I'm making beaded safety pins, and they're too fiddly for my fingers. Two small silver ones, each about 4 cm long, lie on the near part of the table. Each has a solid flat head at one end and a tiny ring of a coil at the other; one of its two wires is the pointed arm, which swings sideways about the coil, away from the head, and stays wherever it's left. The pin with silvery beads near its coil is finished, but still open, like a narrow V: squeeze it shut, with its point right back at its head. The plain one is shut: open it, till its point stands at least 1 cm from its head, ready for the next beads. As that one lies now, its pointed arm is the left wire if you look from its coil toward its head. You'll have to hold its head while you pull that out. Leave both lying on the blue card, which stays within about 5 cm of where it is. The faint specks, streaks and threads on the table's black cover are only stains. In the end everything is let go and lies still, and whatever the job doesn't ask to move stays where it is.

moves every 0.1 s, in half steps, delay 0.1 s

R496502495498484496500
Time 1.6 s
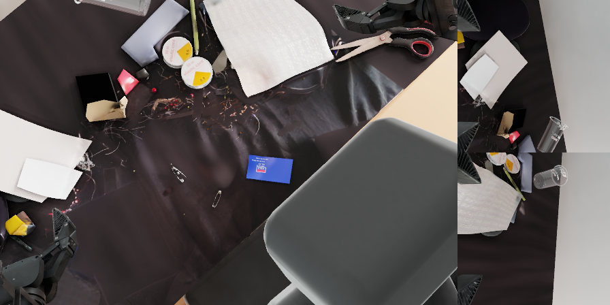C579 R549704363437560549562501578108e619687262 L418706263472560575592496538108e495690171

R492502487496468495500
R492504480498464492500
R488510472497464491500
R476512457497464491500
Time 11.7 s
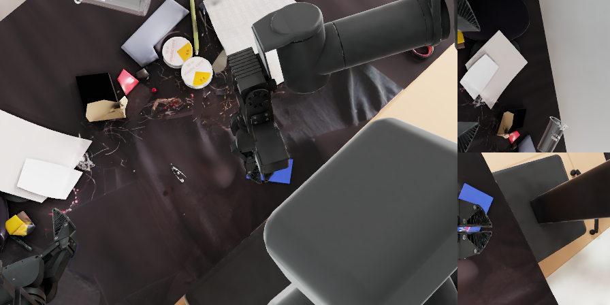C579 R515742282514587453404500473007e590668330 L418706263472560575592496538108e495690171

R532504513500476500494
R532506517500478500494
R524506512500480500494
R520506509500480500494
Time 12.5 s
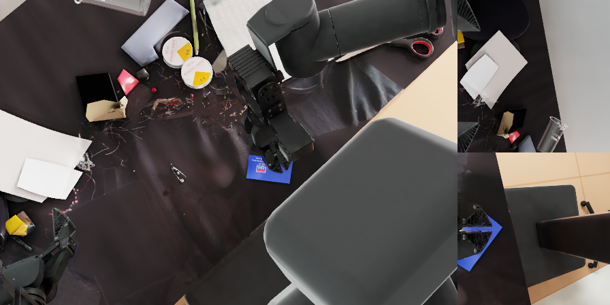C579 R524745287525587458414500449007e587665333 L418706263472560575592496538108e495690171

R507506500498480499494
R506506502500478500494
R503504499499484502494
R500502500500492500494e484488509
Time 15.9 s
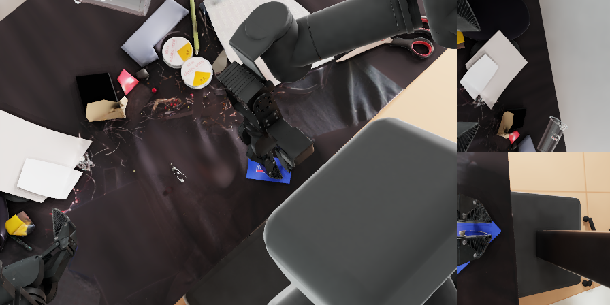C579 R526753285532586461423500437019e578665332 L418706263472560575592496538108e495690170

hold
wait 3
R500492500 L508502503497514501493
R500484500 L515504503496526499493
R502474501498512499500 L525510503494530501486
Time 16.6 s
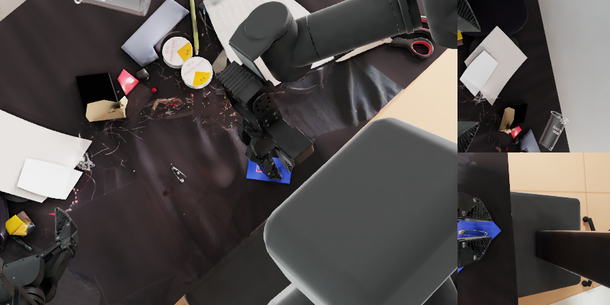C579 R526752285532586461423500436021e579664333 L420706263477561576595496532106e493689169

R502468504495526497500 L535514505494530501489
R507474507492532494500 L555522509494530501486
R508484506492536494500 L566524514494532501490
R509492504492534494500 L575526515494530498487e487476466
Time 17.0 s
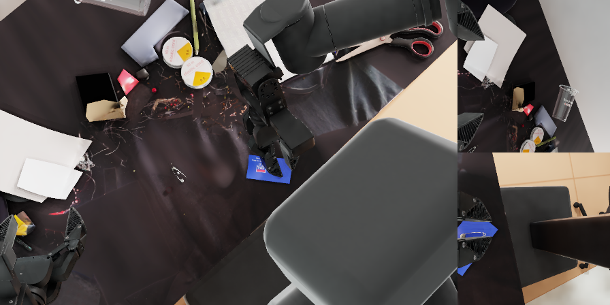C579 R526746286526584452413499451021e586662334 L428708265493563577599498510090e489685162

R510494502492530494500 L570526515494526501490
R506496502495524497500 L555520512497520501494
R508496503494524498500 L557520513497520501491
R508494503492526497500 L565524516496522502493
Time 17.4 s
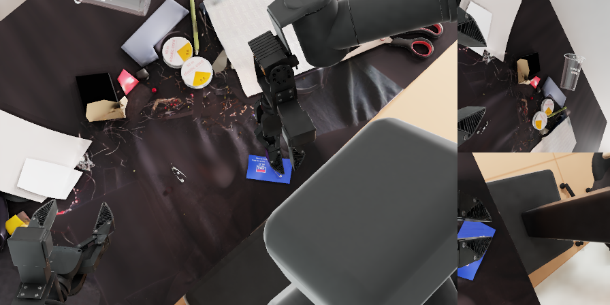C579 R527745286518580443404500470021e594661334 L441712268506565576600499493079e487681157

R510498507493522495500 L560522512496518499495
R508498503494524498500 L560520512497518501492
R508500503493528500500 L563522515499520502493
R512500504492522497500 L559520514497516501495
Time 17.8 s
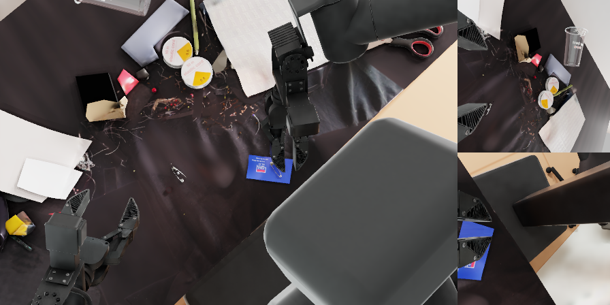C579 R528744287508577437401500488021e601659334 L453717271515567573598500480070e485679154

R511502505492522497500 L557522513497516501492
R508502506493528500500 L565522516497520501493
R511502505494524498500 L557522513497516501495
R512502504494524498509 L556522514499516502492
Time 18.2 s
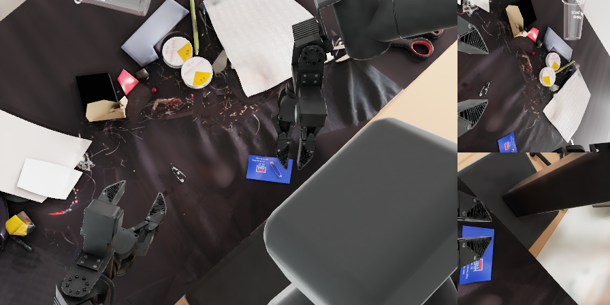C579 R530745288496573432400501507021e609657332 L466722274524569569594500467061e481678154

R507504505493528500509 L563526517499520502494
R513506506494522498507e535498485 L556522514497518501495
R512504504493522500509e533498484 L556522514497516501492
R509504501492528502507 L561526518498518503493
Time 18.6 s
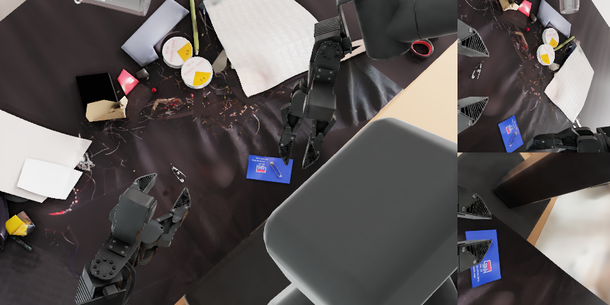C579 R530745289485570431403501523030e615655330 L476726277531570565590500457055e478679156

R512506504493524500505 L556524514499516502495
R510506502493522500508 L553524515499518502495
R508506503492526502507 L559530517498520503500
R510506502493522500505 L553526515499518502500
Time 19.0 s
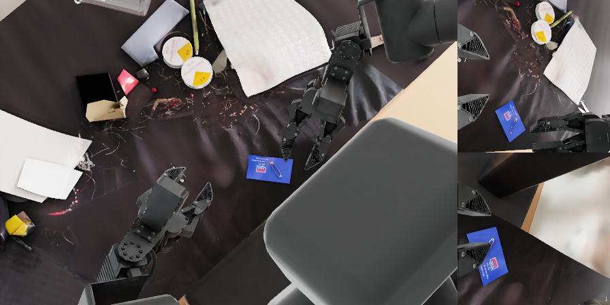C579 R531746290471566431408501540039e621654328 L487731280537571560584501446048e474681160

R510508502494522501505 L555528516499520502500
R507508505493528503500 L556534517498522503500
R512508501493522503500 L551528514499520502500
R511510498493522503500 L549528514499520502500
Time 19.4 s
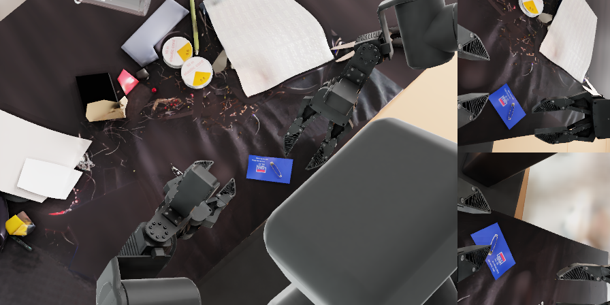C579 R532747291457562435417501556044e625652326 L498737283544573553576502435046e470684166

R507510500493524503500 L546532515498522503500
R511510498493522500500 L541530514499520502500
R508506498496512499500 L522516510501512503500
R507506497497510501500 L515518506
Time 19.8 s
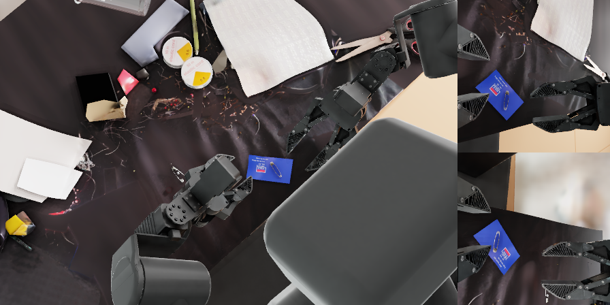C579 R532748292446559439426502567045e628651324 L506743286549574546566502425046e468686173

R503504499498512503500 L515520506500504500500
R507506497497510501500 L517522504
R506506499497508501500 L510516507500504500500
R504504498497508501500 L511514505
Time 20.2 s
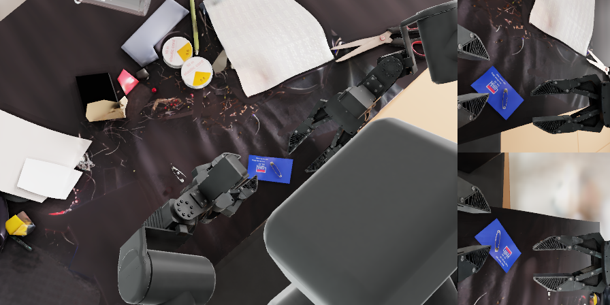C579 R532749292441557443431502573045e629651323 L509746287550574545564502424046e469687175

R504504498498506499500 L507510505
R504504498498506499500 L508510503
R503502499 L507510505500502500500
R504504498497504501500 L508510503
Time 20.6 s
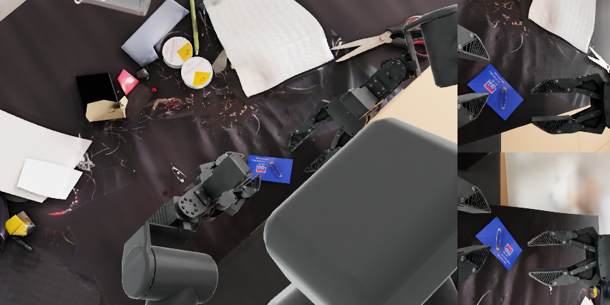C579 R532749292438556445434502576045e630651323 L510749287551574544564502423046e470688176

R503502499497506501500 L507508505499504502500
R504504498 L505504503
R502502497
hold
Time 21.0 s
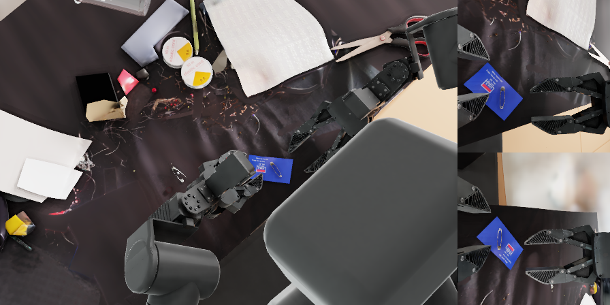C579 R533749292437555446436503577045e630651322 L512750288551574543562503422046e470689178

hold
R485502490500504500500
R471502482500506500500
R468500476500504500500
R481498485
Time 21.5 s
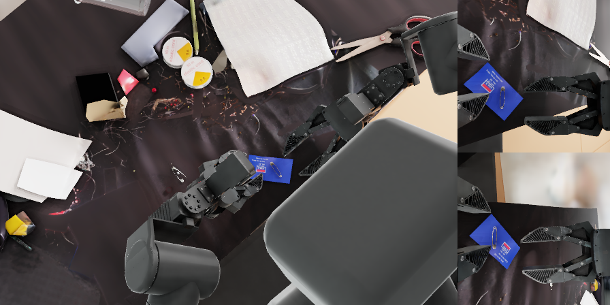C579 R529750290435556448439503579045e630652322 L512750288551574543562502422046e470689178

R485500490
R484504491
R482502490500502500500
R486502493
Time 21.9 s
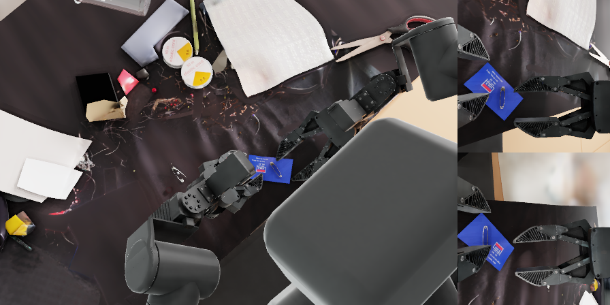C579 R526750288435556449440503580045e629654322 L512750288551575543562502422046e470689178

R489502492
R489502492
R487500494
R487500494
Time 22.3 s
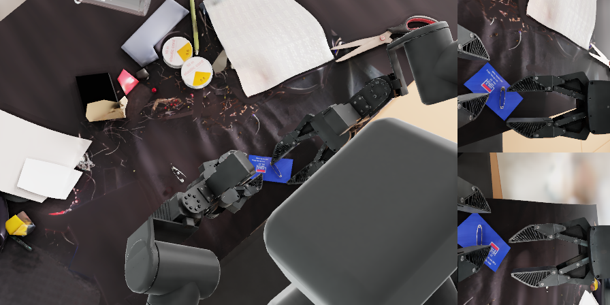C579 R524751286435556449440503580045e628655322 L512750288551575543562502422046e470689178

R491500496
R496500499
hold
hold
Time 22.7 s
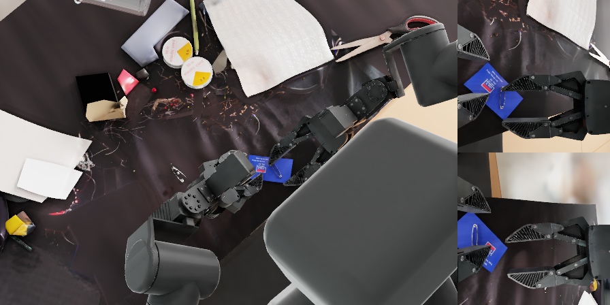C579 R523751286435556449440503580045e627656322 L512750288551575543562502422046e470689178

R500504500
R500508500
R502510501
R505510503
R503508502
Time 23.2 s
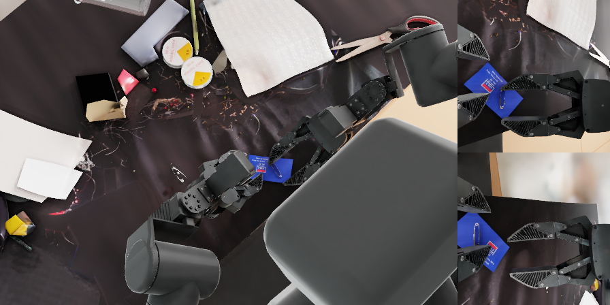C579 R523752286435556449440503580045e627656322 L512750288551575543562502422046e470689178

R503504499
R503502499
R503502499
R504502498
R504502498
R503502499
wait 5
R503498499
R503494499
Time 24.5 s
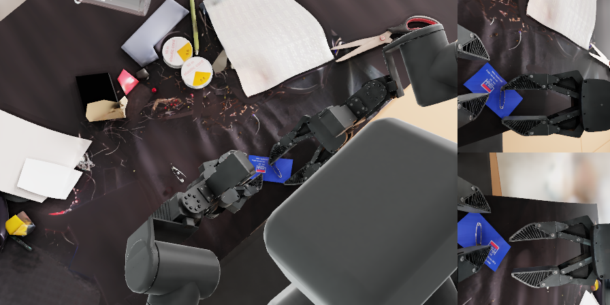C579 R523752286435556449440503580045e627657322 L512750288551575543562502422046e470689178

R497494498
R491496496
R491498496
R491502499
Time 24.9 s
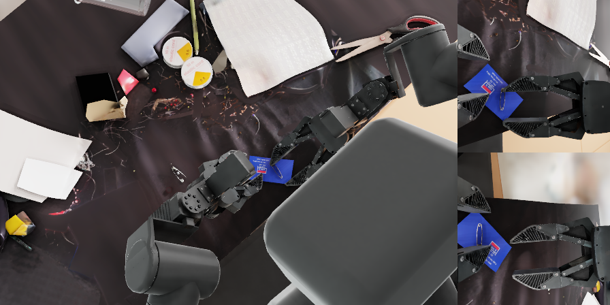C579 R523752286435556449440504580045e627656322 L512750288551575543562502422046e470689178

R496504502
R499508504
R499508504
R499506504
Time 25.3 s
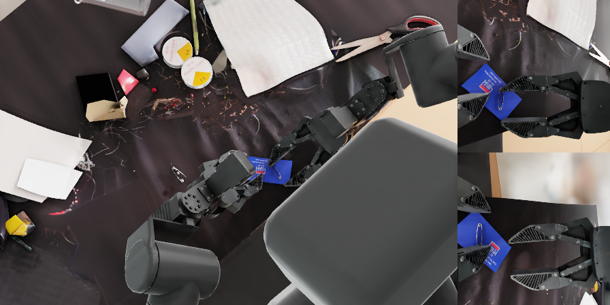C579 R523752286435555448440503580045e627657322 L512750288551575543562502422046e470689178

R501506503
R501506503
R501506503
R501506503
R501506503
R501506503
R501506503
R501506503
R501506503
R501506503
R501506503
R502502504
R501498506
R502494504
R499490504
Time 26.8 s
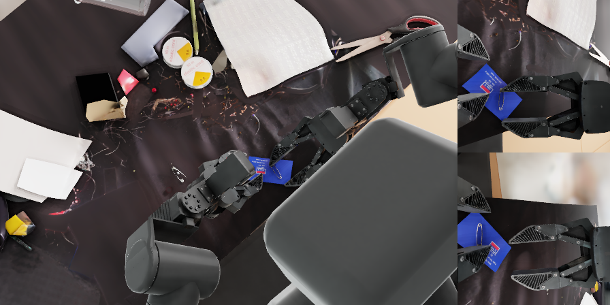C579 R524752286435556449440503580045e627656322 L512750288551575543562502422046e470689178

R492492502
R484494499500504500500
R484494499
R488492499
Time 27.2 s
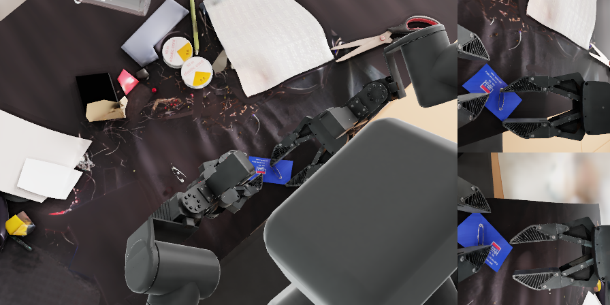C579 R524752286435557449441504580045e627656322 L512750288551575543562502422046e470689178

R490494500
R490494500
R492494502
R492494502
R492494502
R494496501
R497498501
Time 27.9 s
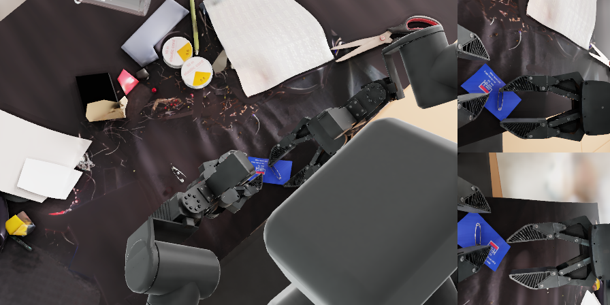C579 R523752285435557450441504581045e627656322 L512750288551575543562502422046e470689178

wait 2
R500494500
R500492500
R498496499501498503500
R497500498501496503500
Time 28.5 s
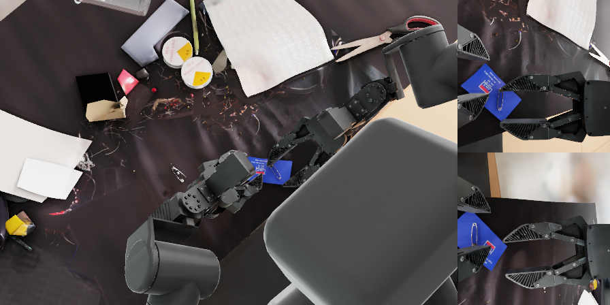C579 R522750285434556449441503581045e627656322 L512750288551575543562502422046e470689178

hold
hold
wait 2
R503504499
R504508501499500497500
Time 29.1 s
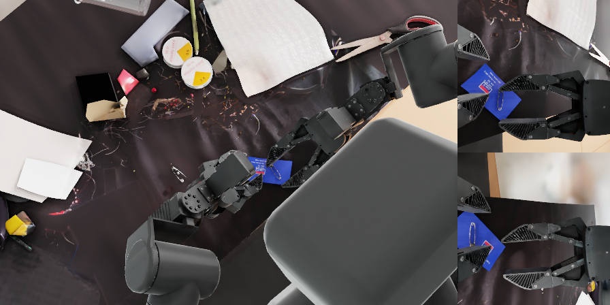C579 R522750285434555449440503580045e627656322 L512750288551575543562502422046e470689178

R503508499
R503510499
R503512499
R504512501
